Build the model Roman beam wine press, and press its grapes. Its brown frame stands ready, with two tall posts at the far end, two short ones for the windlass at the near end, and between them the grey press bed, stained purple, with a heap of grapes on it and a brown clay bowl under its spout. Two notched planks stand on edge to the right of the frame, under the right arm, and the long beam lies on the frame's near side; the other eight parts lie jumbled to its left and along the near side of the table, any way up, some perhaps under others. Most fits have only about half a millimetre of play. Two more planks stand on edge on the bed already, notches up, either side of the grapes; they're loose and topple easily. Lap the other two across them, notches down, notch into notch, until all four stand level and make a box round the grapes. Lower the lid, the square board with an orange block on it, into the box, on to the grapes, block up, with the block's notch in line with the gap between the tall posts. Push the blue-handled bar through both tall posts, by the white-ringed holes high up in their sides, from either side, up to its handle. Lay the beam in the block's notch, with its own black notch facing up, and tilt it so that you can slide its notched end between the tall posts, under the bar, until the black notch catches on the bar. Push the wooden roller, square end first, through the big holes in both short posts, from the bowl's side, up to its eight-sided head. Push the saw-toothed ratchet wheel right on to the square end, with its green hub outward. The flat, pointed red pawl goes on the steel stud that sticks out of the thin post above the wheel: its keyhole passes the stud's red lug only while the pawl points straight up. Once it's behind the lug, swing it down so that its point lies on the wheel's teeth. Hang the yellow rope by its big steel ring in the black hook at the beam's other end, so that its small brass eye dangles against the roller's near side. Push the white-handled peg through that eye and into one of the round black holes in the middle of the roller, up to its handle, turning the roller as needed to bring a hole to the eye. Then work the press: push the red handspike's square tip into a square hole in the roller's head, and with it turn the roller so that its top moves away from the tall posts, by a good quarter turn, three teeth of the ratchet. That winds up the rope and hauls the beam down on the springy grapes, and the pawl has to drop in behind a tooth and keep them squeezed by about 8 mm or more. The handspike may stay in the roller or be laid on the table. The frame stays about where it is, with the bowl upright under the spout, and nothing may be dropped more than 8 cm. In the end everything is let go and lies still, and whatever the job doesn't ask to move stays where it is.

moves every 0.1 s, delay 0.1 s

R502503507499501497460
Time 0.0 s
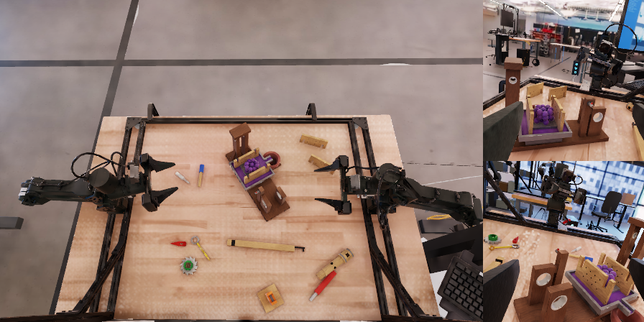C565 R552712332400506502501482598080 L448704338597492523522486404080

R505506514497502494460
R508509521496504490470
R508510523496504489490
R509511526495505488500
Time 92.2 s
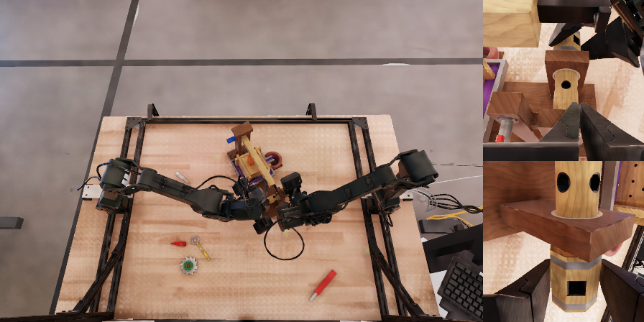C565 R537743340475572565470431566032 L519735327569562537549498413000

R494500497
R496500498
R498499499
hold
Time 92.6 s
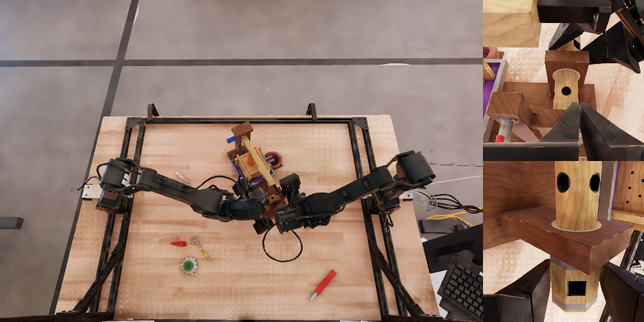C565 R536743339475571565470430565032 L519735327569562537549498413000

R498500499
R498500498
R498499498
R498500498
hold
L497493499499500501500
L493484497
L487482491499502504540
L483481488498503506540
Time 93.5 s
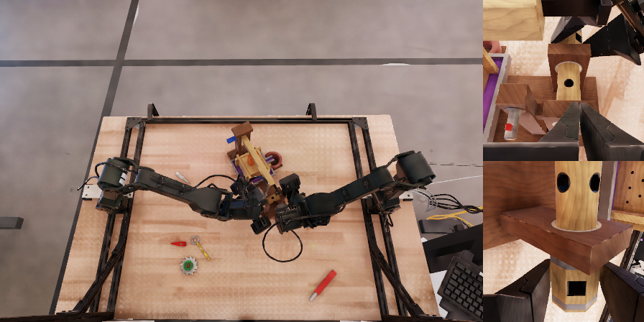C565 R536743339475571566470430565032 L516732326567565536548500412009

L474492480497507511540
L468503474496509516531
R498500498 L459510466496511521518
L454512462496512524508
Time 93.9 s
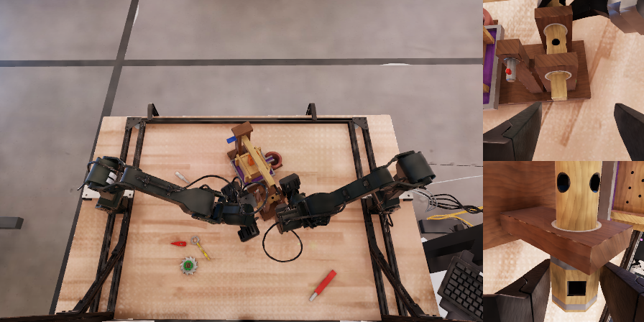C565 R536743339475571566470430565032 L503733316553581526537505407059

L451512460495513526500
R498499499 L451512460494513525500
L451512461495512525500
L451513460495513526500
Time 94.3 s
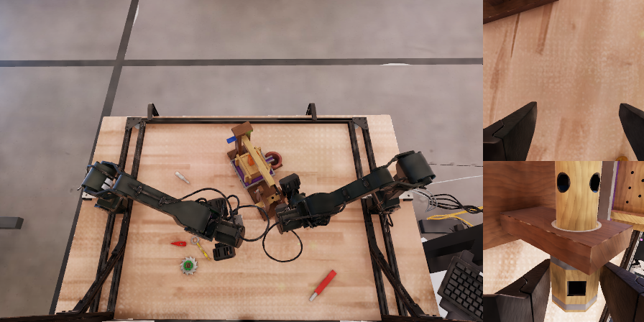C565 R536743339475571566470430565032 L482739299523596512518508402060

L452512461495513525500
L454511462495512524500
L461510467495510521500
L467508472496509517500
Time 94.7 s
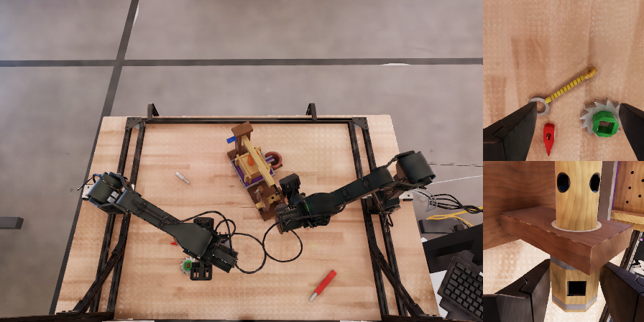C565 R536743339475571566470430565032 L463744285490599505499505400060

L475506479497507513500
L480504482497506510500
R498500499 L491502491498503505500
R498500498 L499499496
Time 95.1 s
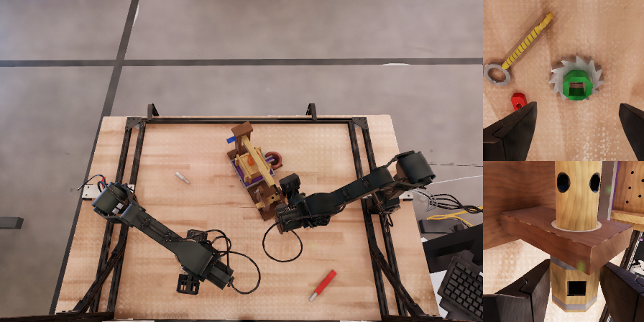C565 R536743339475571566470430565032 L454747278475597502491500400060

L503497499
L502498499
L502499499
R498499499 L502498499
hold
R498499498
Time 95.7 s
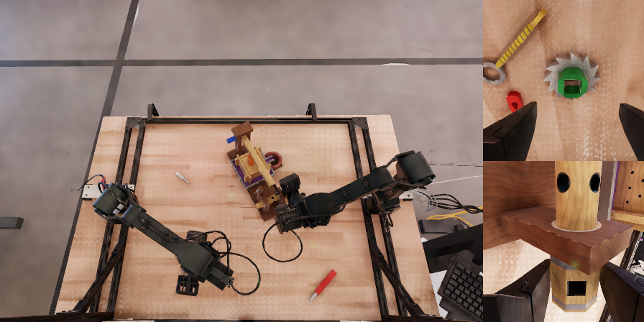C565 R536743339475571566470430565032 L455746278476597502491500400060

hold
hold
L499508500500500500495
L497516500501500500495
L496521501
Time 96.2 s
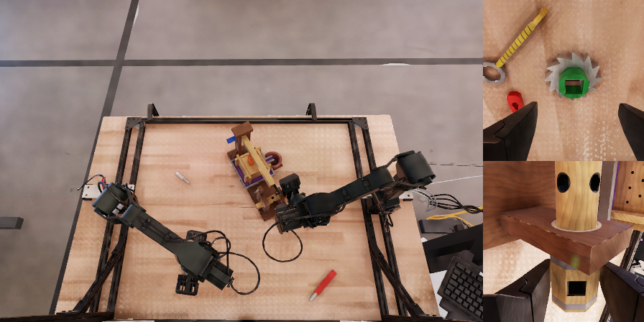C565 R536743339475571566470430565032 L454749278476597502491500400056

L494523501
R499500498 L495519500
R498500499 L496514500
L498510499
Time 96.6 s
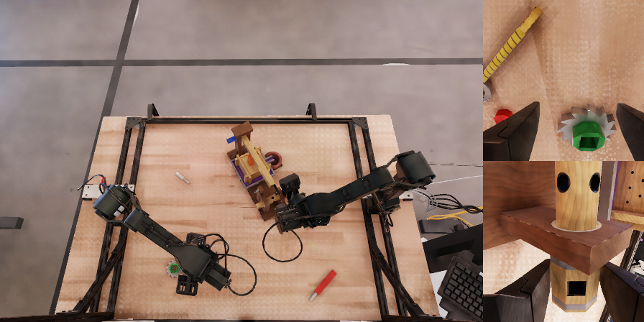C565 R536743339475571566470430565032 L453756278477597503491500400056

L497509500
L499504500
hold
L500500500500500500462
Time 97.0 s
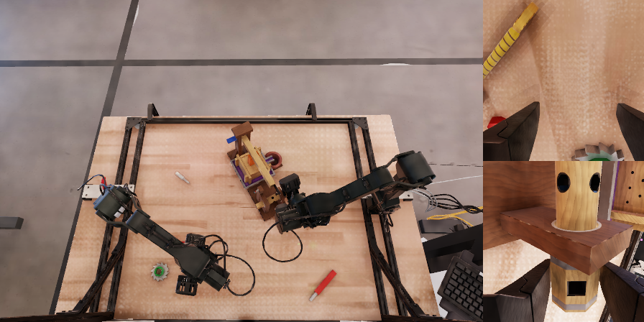C565 R536743339475571566470430565032 L452758278477597503491500400056

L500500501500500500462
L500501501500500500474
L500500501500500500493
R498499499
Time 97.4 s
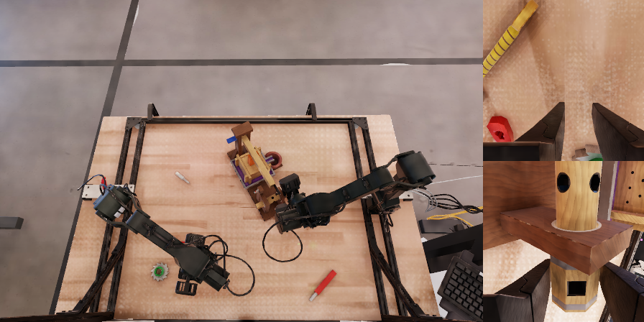C565 R536743339475571566470430565032 L452758278476597503491501400018

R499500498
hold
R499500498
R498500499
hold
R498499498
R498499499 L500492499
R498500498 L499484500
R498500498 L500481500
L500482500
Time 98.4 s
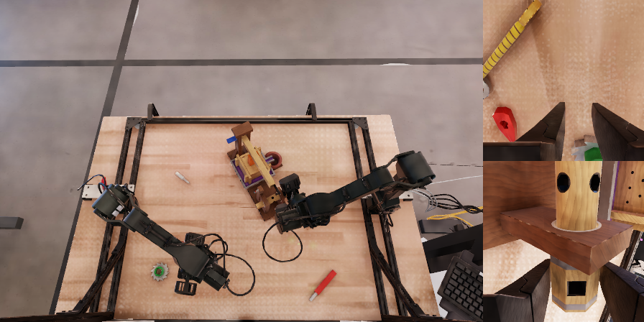C565 R536743339475571566470430565032 L452754278476597503491500400018

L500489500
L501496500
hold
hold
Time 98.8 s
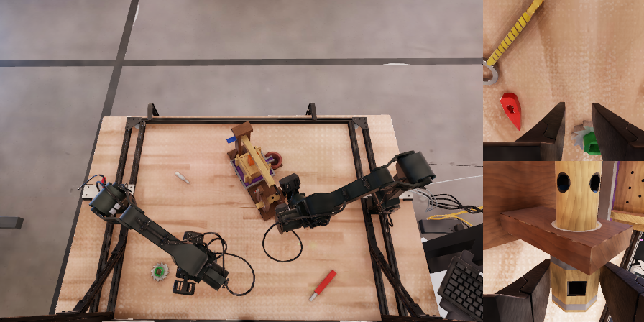C565 R536743339475571566470430565032 L452751278476597503491501400018

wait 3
R498499499
hold
hold
R498500499
hold
hold
R498499499
L486498497500500500540
L475495493500500500540
L462492490500501500530
L457491490500500500511
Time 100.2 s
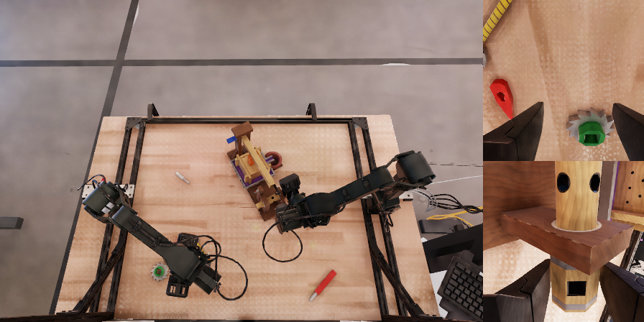C565 R536743339475571565470430565032 L444749276477597503490501401057

L462492492
R499500498 L469494493
L485496497
L495499500
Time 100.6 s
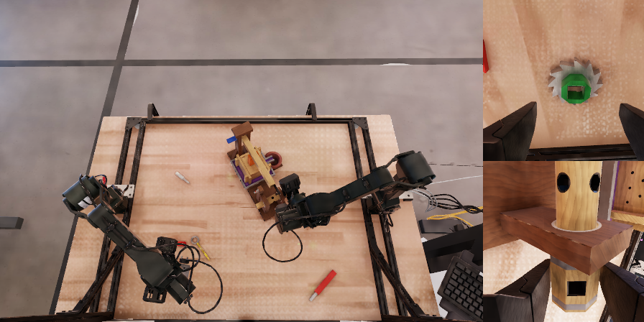C565 R536743339475571566470430565032 L431746273477597504490501401060

R498499498
hold
hold
R498500499
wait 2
L498508499499501500494
R498499499 L497516499499501500494
